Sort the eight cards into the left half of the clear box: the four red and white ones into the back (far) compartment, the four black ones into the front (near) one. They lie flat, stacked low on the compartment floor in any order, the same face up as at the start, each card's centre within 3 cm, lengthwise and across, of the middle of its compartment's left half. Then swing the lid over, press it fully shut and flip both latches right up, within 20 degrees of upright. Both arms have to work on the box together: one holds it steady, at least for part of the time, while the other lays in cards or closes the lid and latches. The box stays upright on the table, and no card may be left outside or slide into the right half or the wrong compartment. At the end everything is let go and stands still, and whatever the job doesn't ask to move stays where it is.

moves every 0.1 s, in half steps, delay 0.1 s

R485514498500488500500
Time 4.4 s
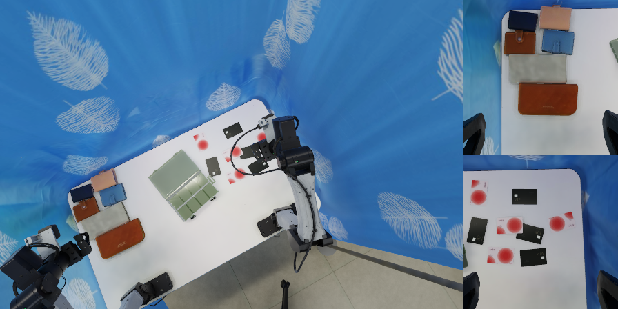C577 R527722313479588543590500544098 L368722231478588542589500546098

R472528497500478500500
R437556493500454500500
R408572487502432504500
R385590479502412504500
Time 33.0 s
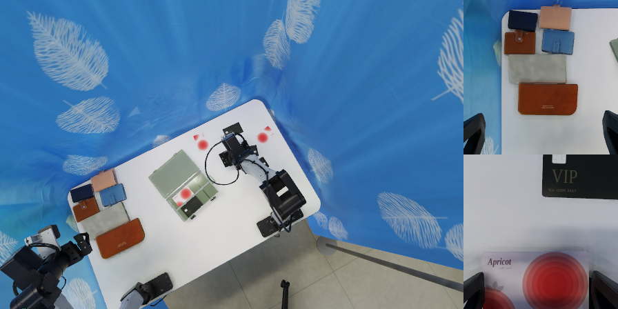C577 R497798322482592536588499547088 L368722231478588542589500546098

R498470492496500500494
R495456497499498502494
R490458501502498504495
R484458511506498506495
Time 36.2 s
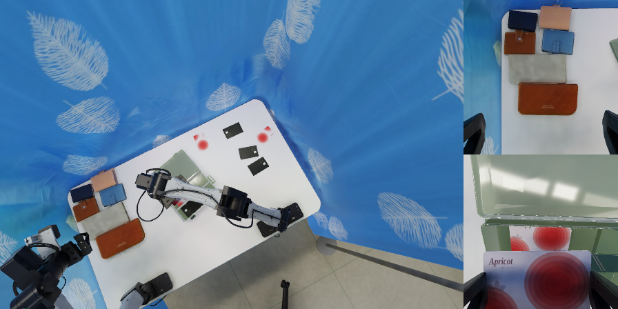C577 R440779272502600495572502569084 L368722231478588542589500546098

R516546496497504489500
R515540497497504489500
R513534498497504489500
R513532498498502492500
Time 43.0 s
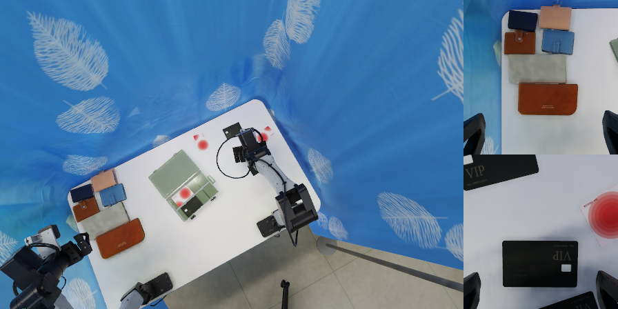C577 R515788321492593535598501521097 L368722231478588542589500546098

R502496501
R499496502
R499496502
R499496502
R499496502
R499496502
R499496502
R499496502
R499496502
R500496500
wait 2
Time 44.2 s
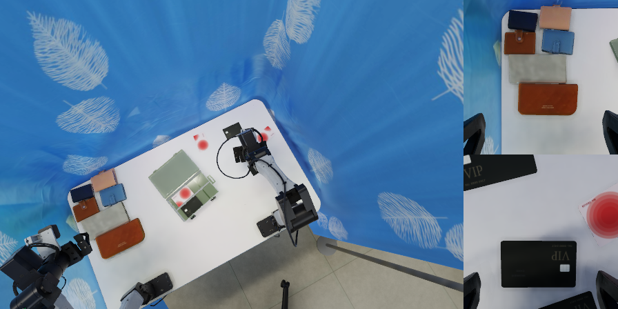C577 R515788321492593536598500521097 L368722231478588542589500546098

hold
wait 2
R501520498499502502500
R502538497
R502556492
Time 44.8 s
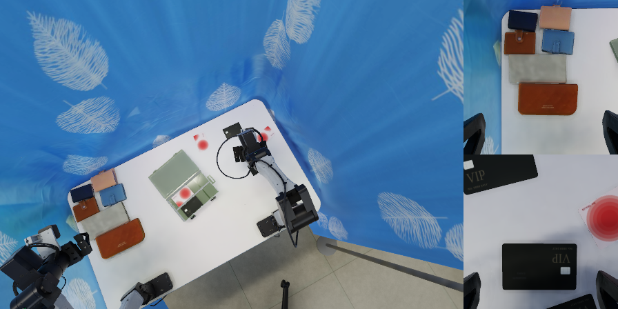C577 R515788322491592538598501521097 L368722231478588542589500546098

R504568489494502499500
R505568487492502498500
R506562485490502497500
R504544489492502498500
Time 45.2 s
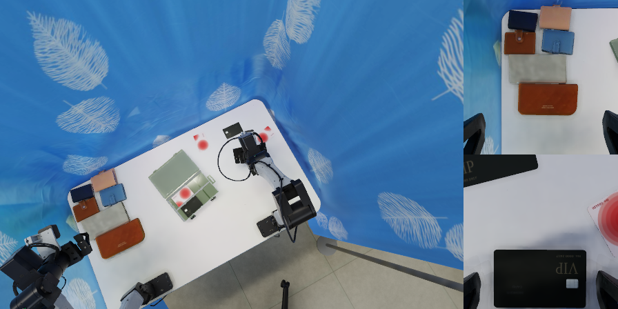C577 R515795322490591540598502521097 L368722231478588542589500546098

R503530490492502498500
R503522490492502498500
R504520493494502499500
R504520493494502499495
R502520492492502498495
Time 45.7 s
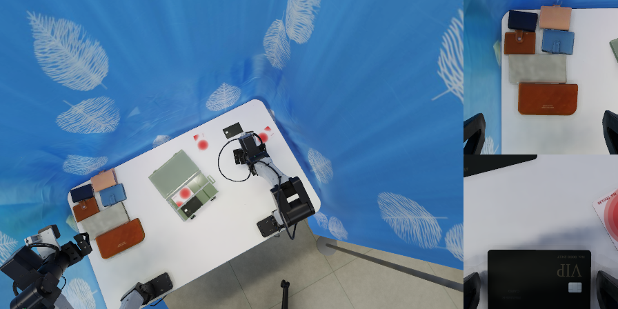C577 R515798322490592539598501521096 L368722231478588542589500546098

R502516492494502499494
R501514494496502500494
R501500494494502499494
R502484492494502499494
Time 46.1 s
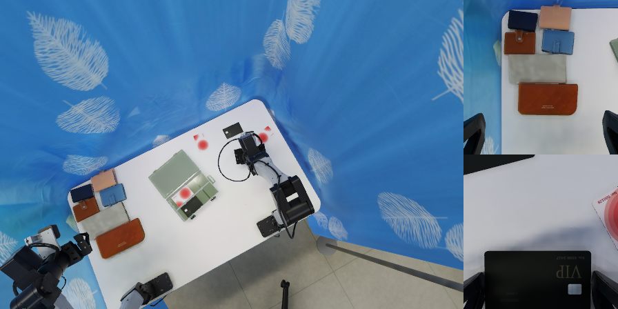C577 R515798322491592539598501520088 L368722231478588542589500546098

R500470496496500500494
R497456501499500502494
R495456509505500503495
R489460519509500505495
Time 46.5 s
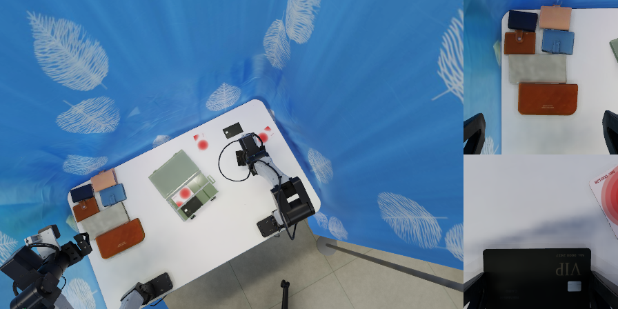C577 R517798318494594533598499520084 L368722231478588542589500546098

R487464522510500506507
R488466521509500505500
R489466519509500505500
R488466521509500505500
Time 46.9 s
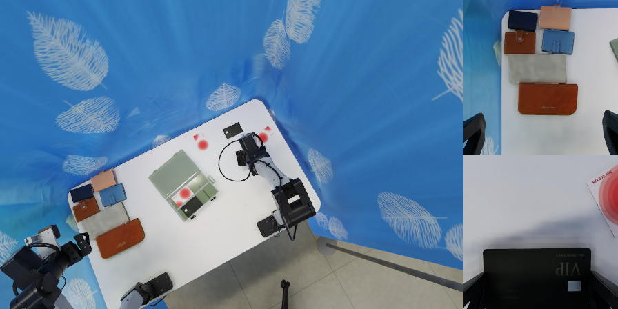C577 R517797319494594533598499520084 L368722231478588542589500546098

R490472517509500505500
R494484510
R496494502
hold
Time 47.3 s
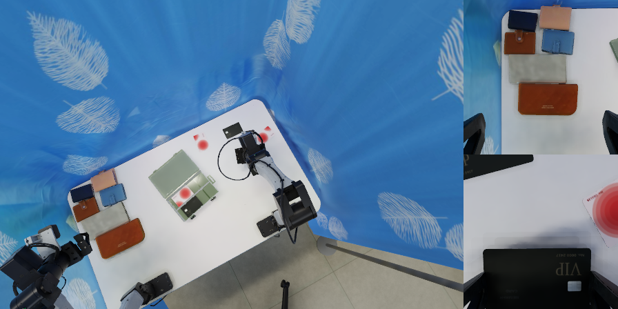C577 R516793321492593537598501520084 L368722231478588542589500546098

hold
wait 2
R498478499
R498456496
R475416483497494501500
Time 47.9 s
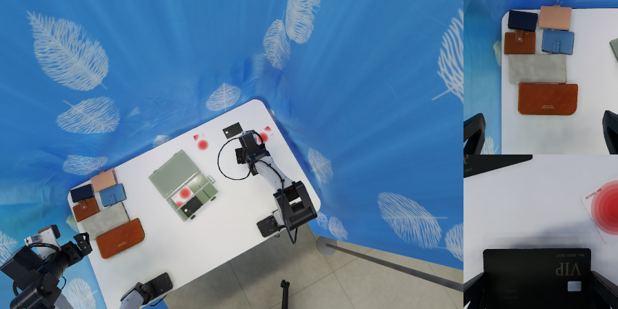C577 R516792320493593535598500519084 L368722231478588542589500546098

R455390471497490501500
R410406440493480500500
R380434413487474499500
R366474388478472494500
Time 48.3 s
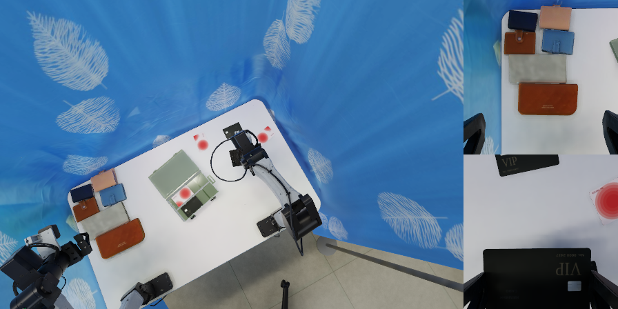C577 R507775312491595529596500528084 L368722231478588542589500546098

R365494383475474492500
R364510380474476489500
R364516376473476486500
R363514375474476485500
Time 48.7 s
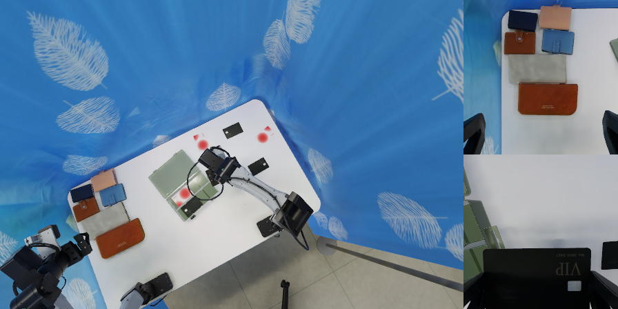C577 R484771292492599515588500547084 L368722231478588542589500546098

R364512373472474484500
R367516375473476482500
R370520377475474483500
R405554405480482486500
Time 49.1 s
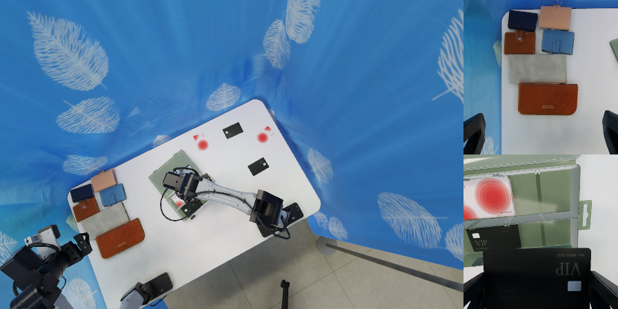C577 R461769272499600501579500561084 L368722231478588542589500546098

R440584432486488489500
R479588464492496490500
R494576483495498492500
R510562487496498491500
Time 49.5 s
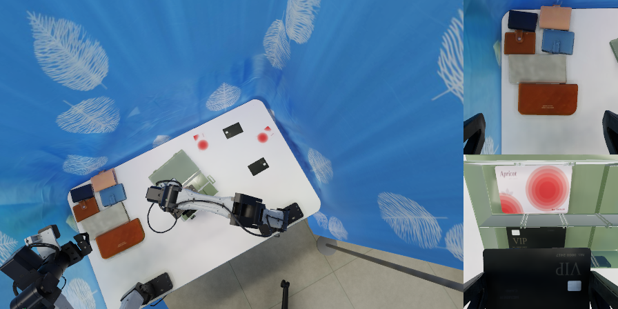C577 R450777262501600495575502566084 L368722231478588542589500546098

R517558487495498488500
R516550489497498489500
R516544489498498487500
R514540488498498487500
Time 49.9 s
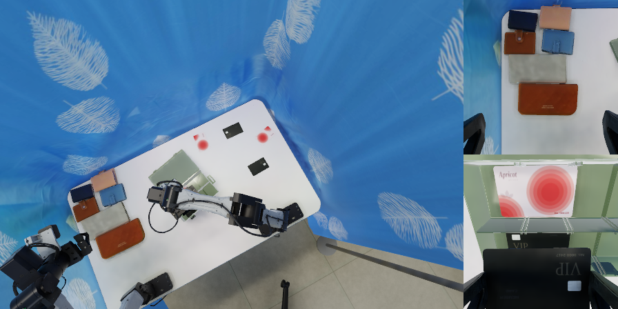C577 R450780262501600495575503566084 L368722231478588542589500546098

R513538489497498489500
R513538489497496489500
R513538489497496489500
R512534491499496490500
R507522492500498493500
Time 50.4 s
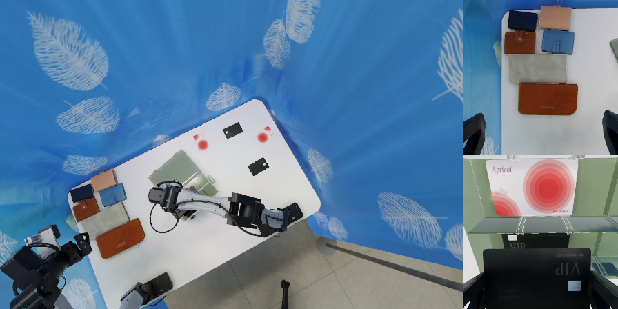C577 R451782261504600494575501566084 L368722231478588542589500546098

R502510497
hold
hold
hold
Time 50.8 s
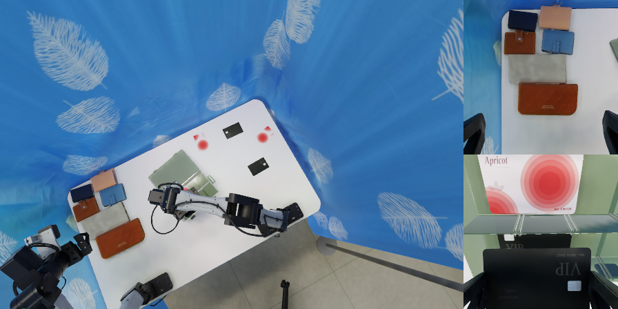C577 R452784260506600494574500567084 L368722231478588542589500546098

R500510500
R501520498
R500530500498498499500
R500536500
R499536502
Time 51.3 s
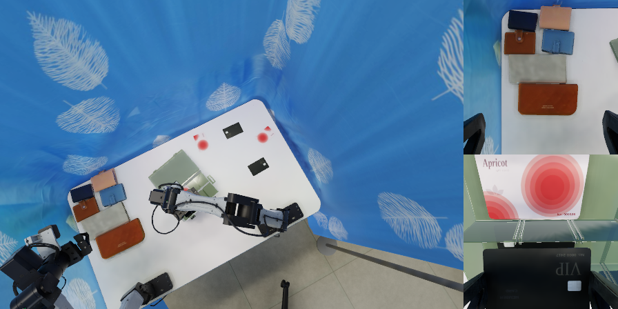C577 R451788261505600494574500567084 L368722231478588542589500546098

R498536503
R498528503
R499520502
R501510503
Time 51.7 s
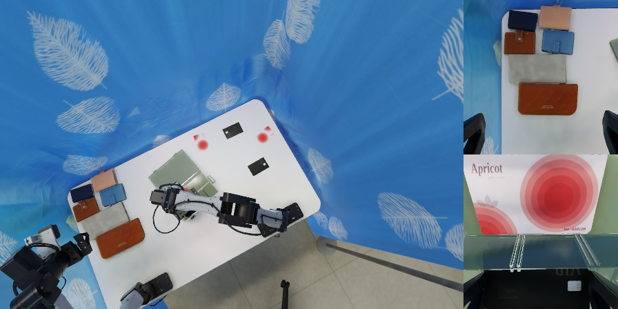C577 R451793261506600494574500567084 L368722231478588542589500546098

R501504503
hold
hold
R501502503500498500514
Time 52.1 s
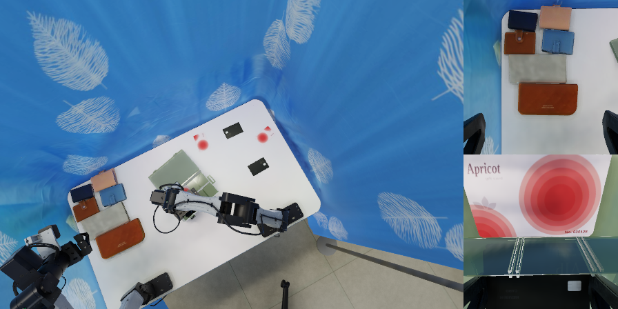C577 R451794261506600494574500567084 L368722231478588542589500546098

R501502503500498500507
R502500501
hold
R501478503
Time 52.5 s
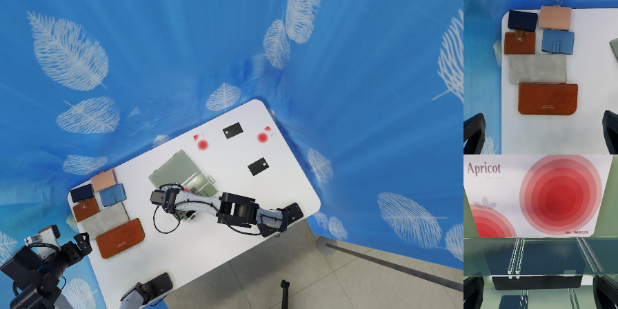C577 R451794261506600494574500567091 L368722231478588542589500546098

R499458502
R504418509502502504500
R502380517504502509500
R537380543511506520506
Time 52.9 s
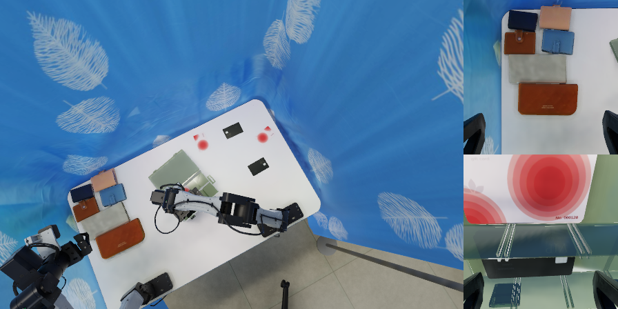C577 R454791260512599492573496568091 L368722231478588542589500546098

R570388569518508532506
R618418595524512530500
R640450606527512525500
R650472605528510519500
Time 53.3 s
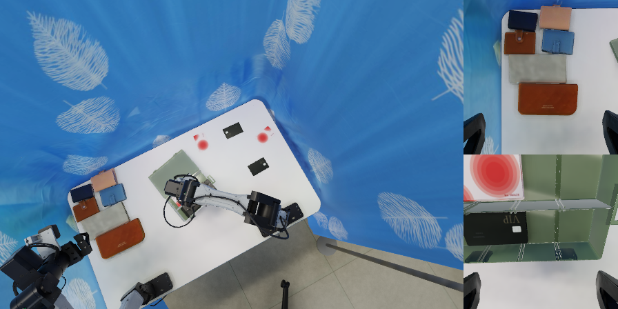C577 R467778269499600498577502563096 L368722231478588542589500546098

R653476602528508516500
R651476603530506516500
R650476600532504517500
R649478597531502514500
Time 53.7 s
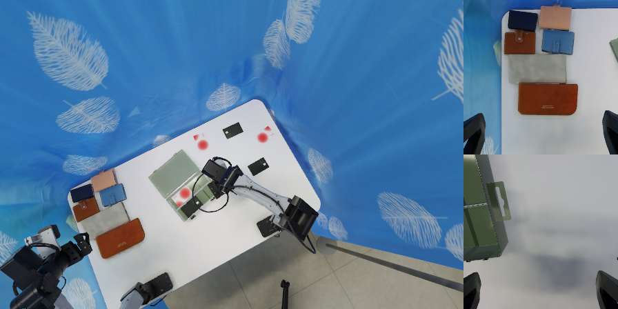C577 R493777286489599511583503555096 L368722231478588542589500546098

R651480594530500513500
R635492582528496512500
R618504567523492511500
R572534535517486507500
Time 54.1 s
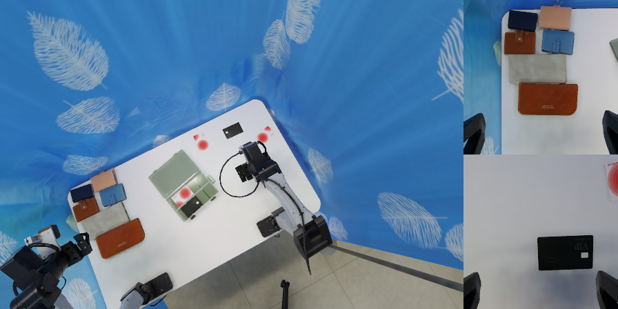C577 R519776303484595527589501547096 L368722231478588542589500546098

R535556511510484506500
R509552493504486505500
R503536490501492503500
R500520496
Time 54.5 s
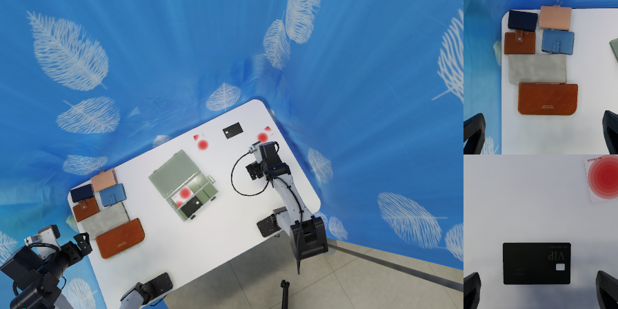C577 R526785306481593531586501551096 L368722231478588542589500546098

R501512498
hold
hold
R501494503
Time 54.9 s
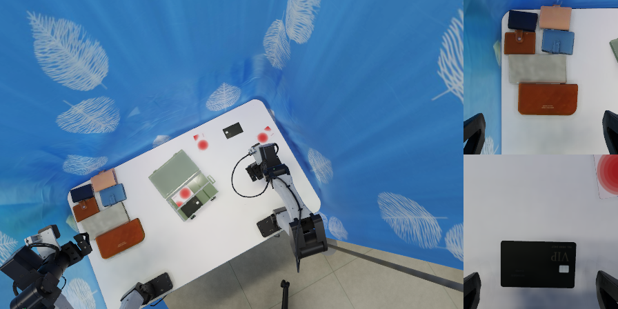C577 R526788305480593530585501553096 L368722231478588542589500546098

R501494503
R501494503
R498494503
R498494503
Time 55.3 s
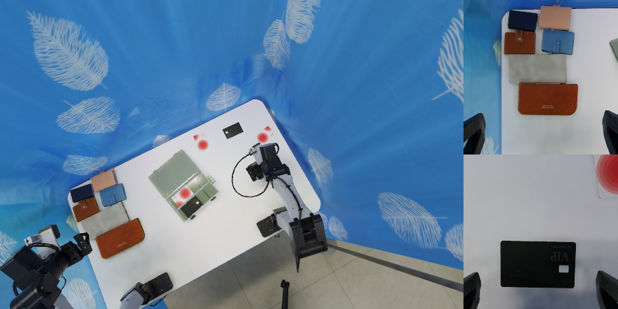C577 R526788305480593530585502552096 L368722231478588542589500546098

R499496502
R499496502
R499496502
hold
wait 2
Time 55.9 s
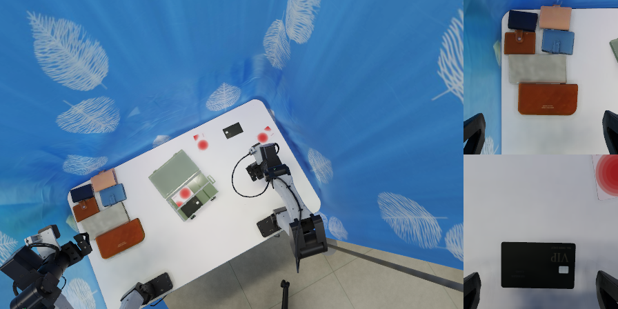C577 R526788305479593531585502552096 L368722231478588542589500546098

R501518498
R503536495500504500500
R504554489
R505564484495506497500
R505560487493506496500
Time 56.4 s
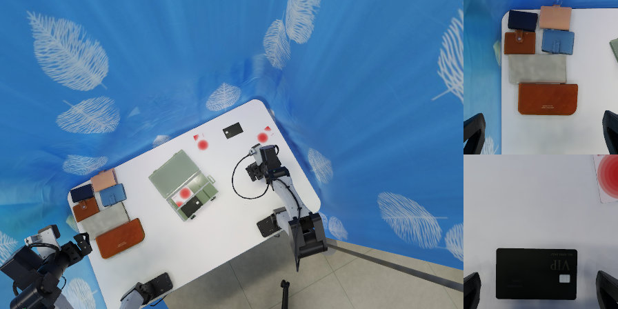C577 R526792306478591535585500552096 L368722231478588542589500546098

R506552485491506495500
R506534490493504496500
R505522491493504496500
R504514493495504497500
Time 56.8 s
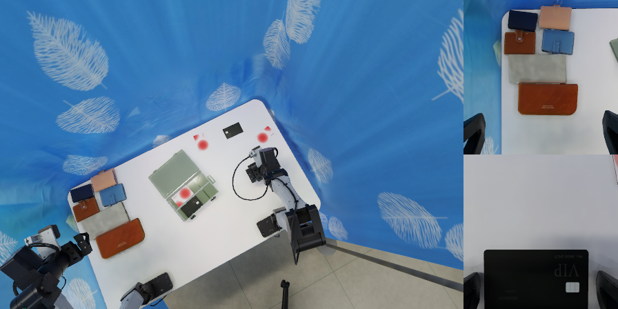C577 R526798305479592534586501551096 L368722231478588542589500546098

R504512493495502497500
R504514493495502497495
R504514493495502497495
R504514493495502497494
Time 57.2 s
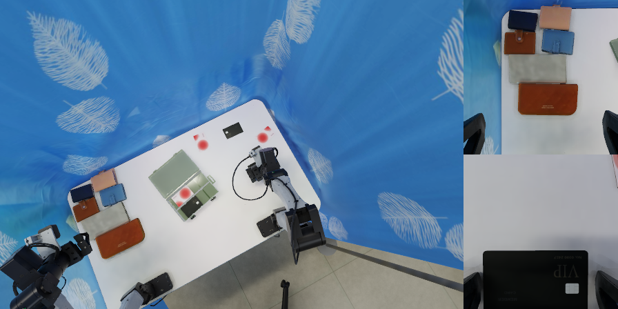C577 R526798306479591535586501550094 L368722231478588542589500546098

R503514490493502496494
R504498489493502496494
R503484488493500496494
R501468494497500498494
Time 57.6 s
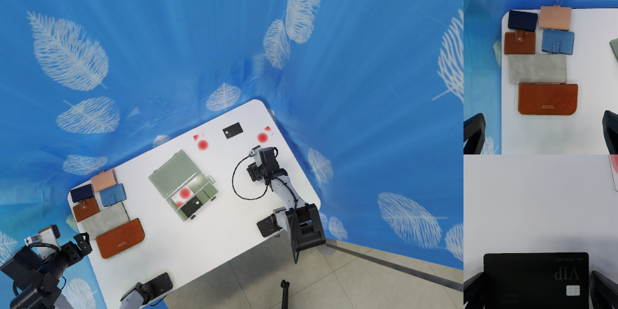C577 R526798305480592534587501549086 L368722231478588542589500546098

R499456502500500500494
R494456515506500501494
R490460524512500503495
R491466527512500503507
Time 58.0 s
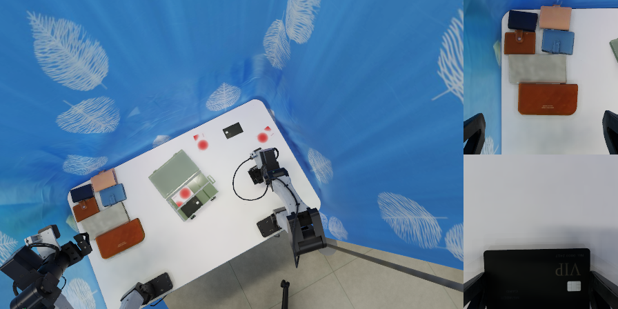C577 R528797301482594528587502549084 L368722231478588542589500546098

R491470523511498502500
R491470523510498503500
R491472523510498503500
R493476519508498502500
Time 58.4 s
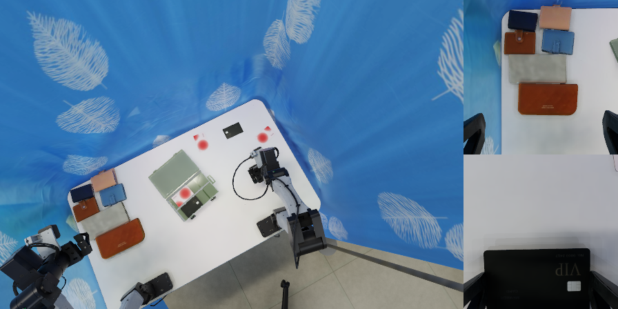C577 R527795303481594530587502549084 L368722231478588542589500546098

R495486509
R498494503
hold
hold
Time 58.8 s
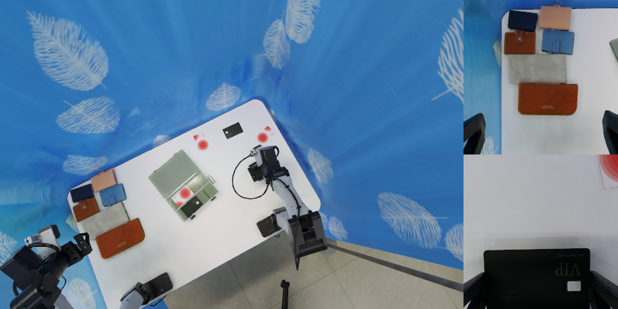C577 R527793305481593532587501549084 L368722231478588542589500546098

hold
R497478498
R495456497
R471418490499498497500
R450392482498496496500
R407408461494496494500
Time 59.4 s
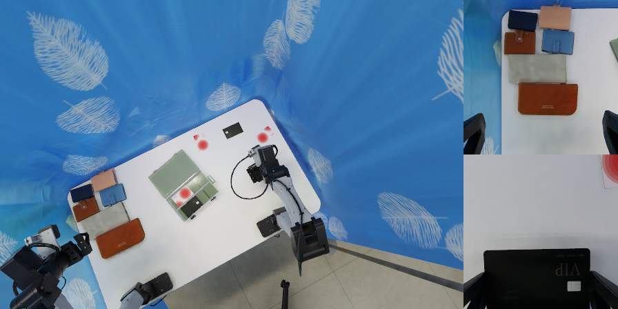C577 R524784301481594527585502553084 L368722231478588542589500546098

R378436447489500491500
R361474425480504486500
R360496422478510482500
R357504423479514481500
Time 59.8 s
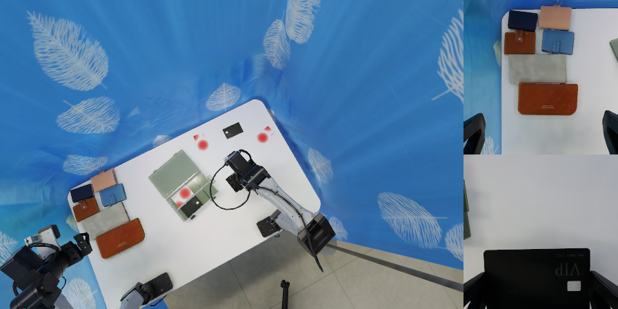C577 R501772289484597517577502564084 L368722231478588542589500546098

R355504424481514482500
R351506422481512482500
R351506419481510482500
R352510417479508481500
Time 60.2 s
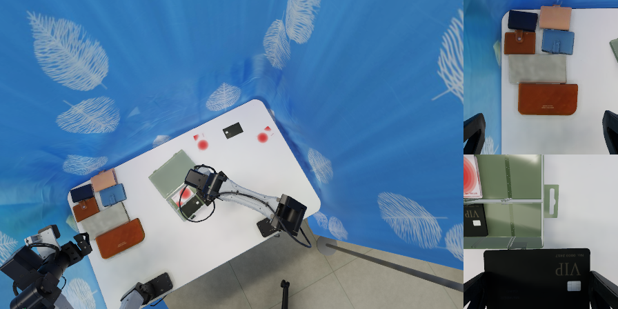C577 R475771275494600505574500567084 L368722231478588542589500546098

R353514415478506482500
R394548435482506487500
R433580456486506492500
R478582478491508492500
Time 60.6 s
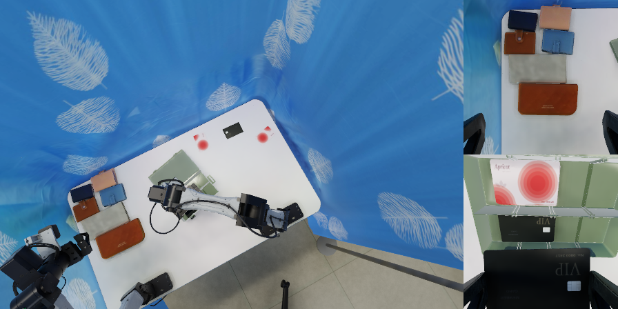C577 R453773262503600496573501569084 L368722231478588542589500546098

R492570490496508495500
R509554493498506492500
R517552494497504489500
R516544493497504489500
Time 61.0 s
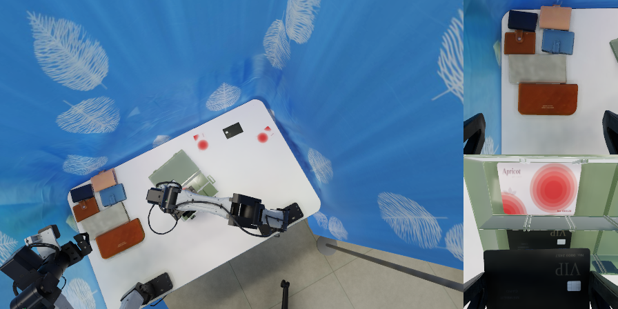C577 R450779261502600495574503568084 L368722231478588542589500546098

R515540495497504489500
R515538495497504489500
R515538495497504489500
R515538495497504489500
R515536495497504489500
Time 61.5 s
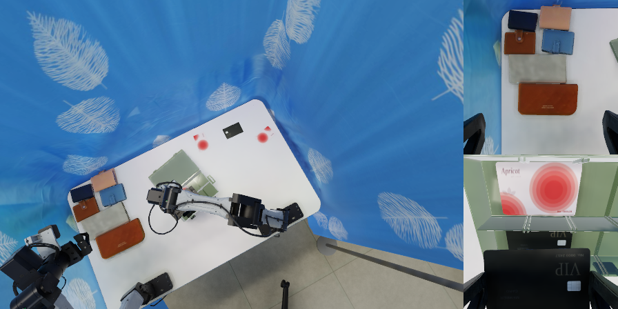C577 R450780261502600494574502567084 L368722231478588542589500546098

R512530495498502492500
R506518497
R503506499
hold
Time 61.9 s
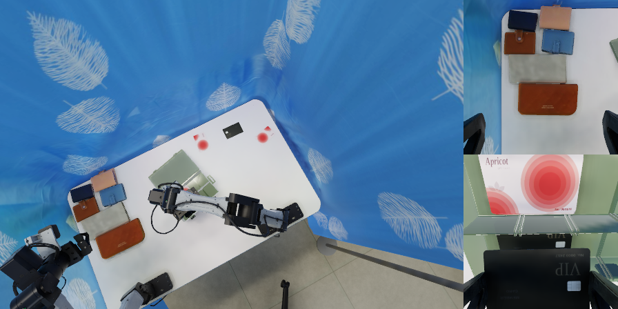C577 R452784260506600493575500566084 L368722231478588542589500546098

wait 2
R500510500
R500518500
R501526503
R501532503
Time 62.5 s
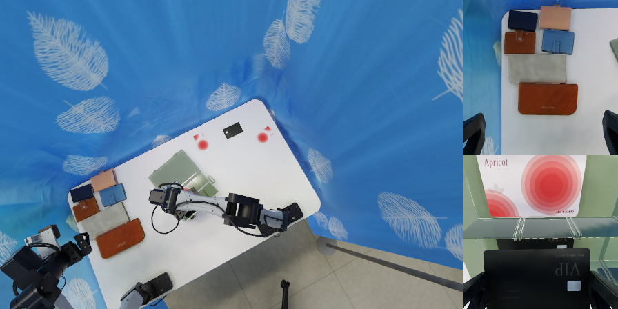C577 R451786260505600493575501566084 L368722231478588542589500546098

R498534503
R497534505
R497526505
R500518504
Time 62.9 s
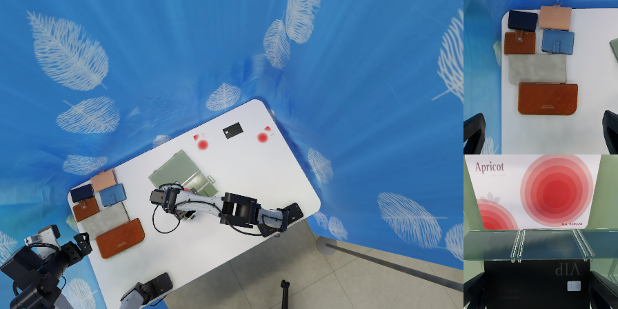C577 R451792261505600493575500566084 L368722231478588542589500546098

R500508504
R500504504
R500502504
R500502504
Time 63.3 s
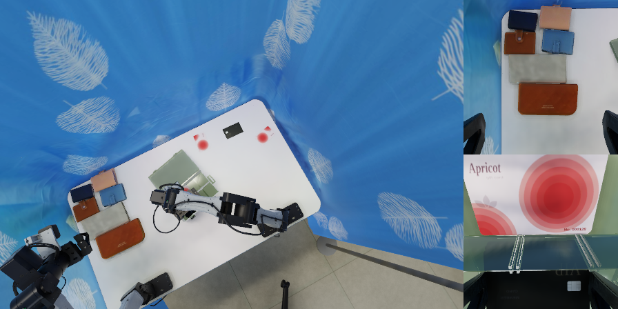C577 R451793261506600493575500566084 L368722231478588542589500546098

R500502504
R500502504
R500500504
R500500504
R500500504
hold
R501498503500500500514
R500498500500500500507
hold
R500496500
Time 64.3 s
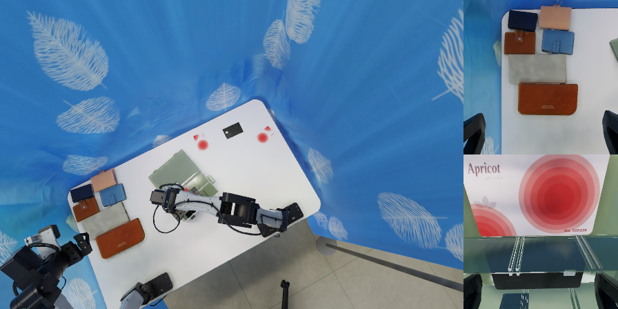C577 R451794261506600493575500566093 L368722231478588542589500546098

R500474500
R500454500
R502412517502500504500
R501378533506502510500
